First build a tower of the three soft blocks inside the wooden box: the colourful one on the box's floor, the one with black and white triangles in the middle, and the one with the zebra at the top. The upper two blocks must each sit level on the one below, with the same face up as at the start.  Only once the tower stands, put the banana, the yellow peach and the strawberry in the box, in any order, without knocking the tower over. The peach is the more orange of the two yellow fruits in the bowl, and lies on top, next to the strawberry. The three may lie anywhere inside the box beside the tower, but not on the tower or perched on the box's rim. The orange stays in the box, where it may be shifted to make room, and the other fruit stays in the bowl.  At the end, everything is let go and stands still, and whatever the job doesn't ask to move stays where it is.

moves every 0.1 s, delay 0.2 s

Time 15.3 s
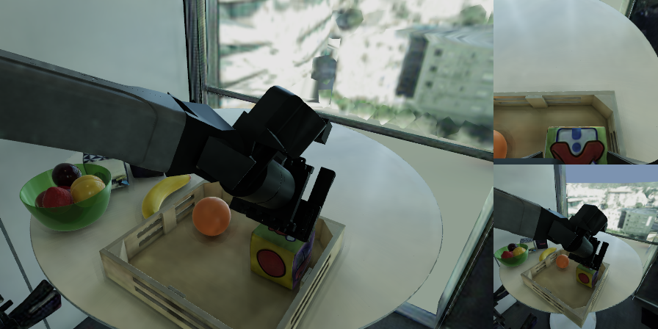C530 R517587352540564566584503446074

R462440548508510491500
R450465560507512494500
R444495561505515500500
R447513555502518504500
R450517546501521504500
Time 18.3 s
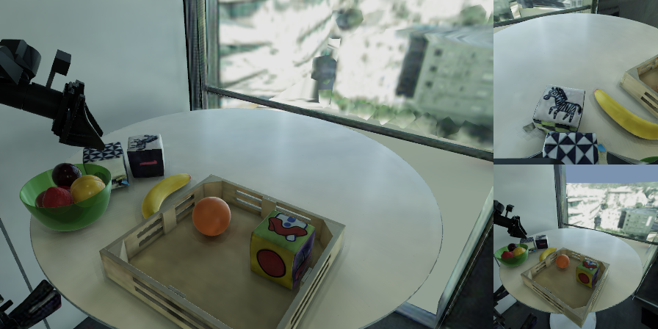C530 R423583413580548536542497409074

hold
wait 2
R499503502501501500500
R498505503
R497508504500502500500
R496507503
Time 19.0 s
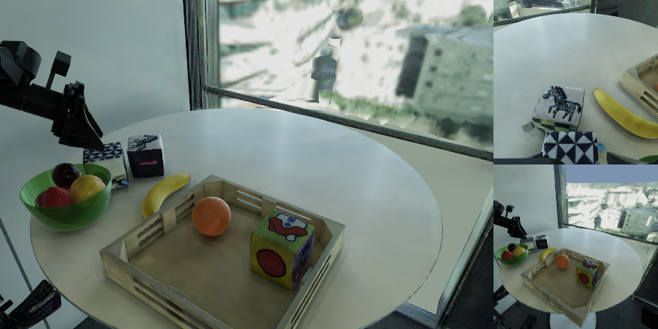C530 R424584413581548535541497409074

R495507503500502501500
R495506501
R497505501
R498505500
R499503500
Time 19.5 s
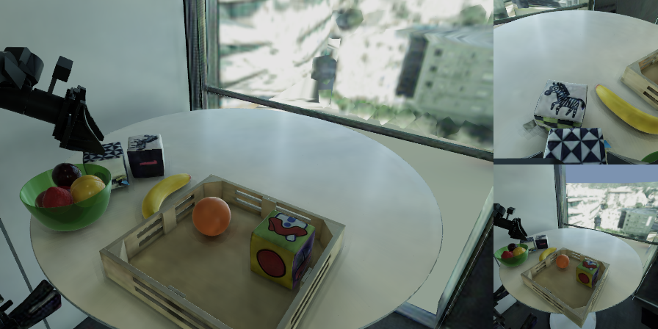C530 R423587415581548533539497408074

R499502500
R499502500
R498502500
R498502500
R499502500
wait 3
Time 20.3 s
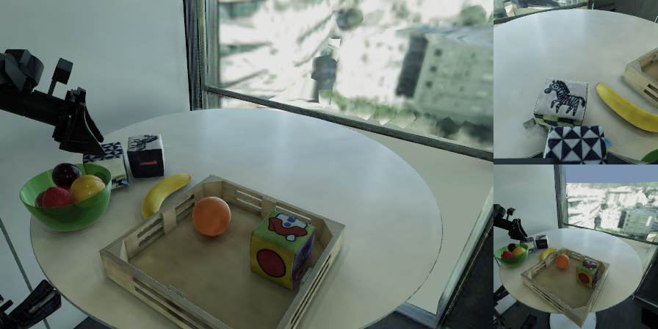C530 R422588415581548533539497408074

R500503499
R500506499
R500508499
R500509499
R500509500
R500509501
R500509501
R500509500
R500509500
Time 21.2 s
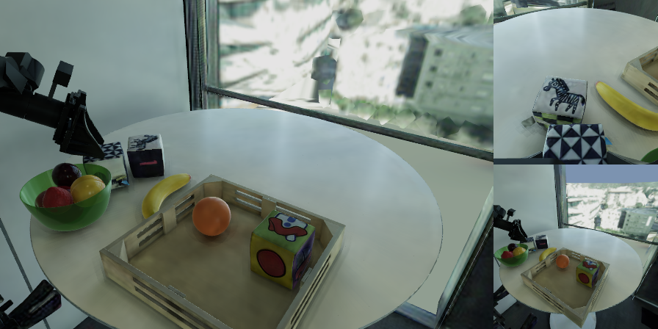C530 R422589415581548533539497408074

R500509499
R500508499
R500507499
R500506499
R500505500
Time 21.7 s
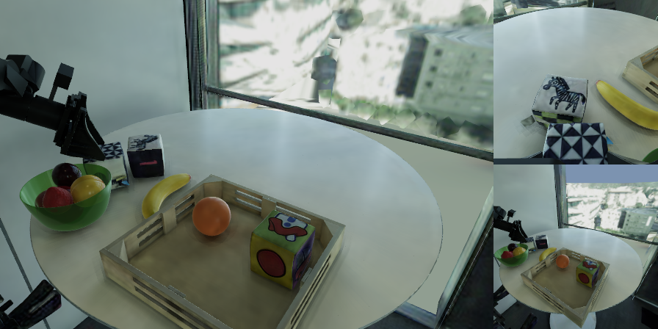C530 R422590415581548533539497408074

R500506500
R500505499
R500504499
R499502499
hold
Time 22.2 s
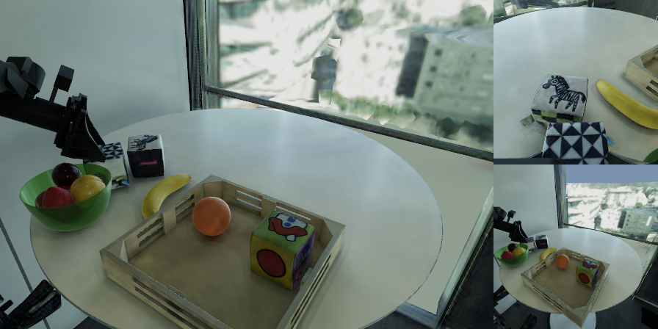C530 R422592415582548533538498408074

R500500500
hold
R499500500500500500479
R499500500500500500479
R499500500500500500487
R500500500500500500488
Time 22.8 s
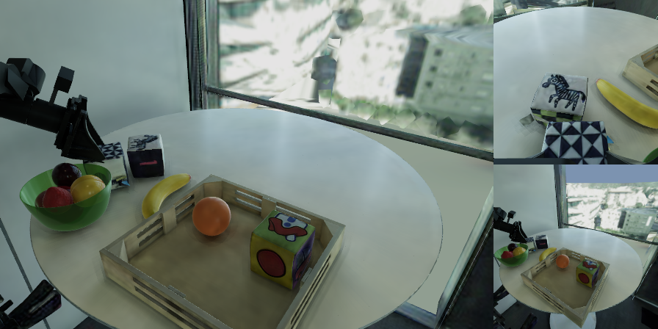C530 R422592414582548533538498408067

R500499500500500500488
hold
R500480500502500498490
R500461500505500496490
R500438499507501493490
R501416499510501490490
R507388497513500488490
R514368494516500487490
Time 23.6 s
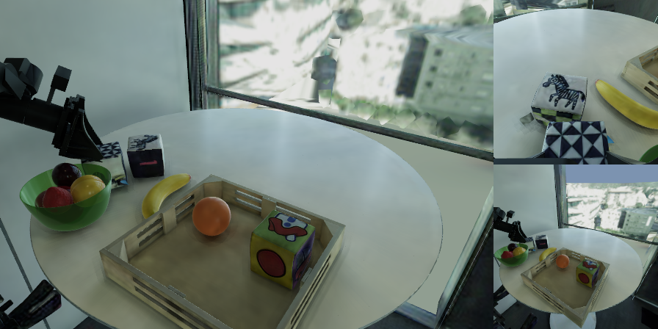C530 R421589414583545533539495408067

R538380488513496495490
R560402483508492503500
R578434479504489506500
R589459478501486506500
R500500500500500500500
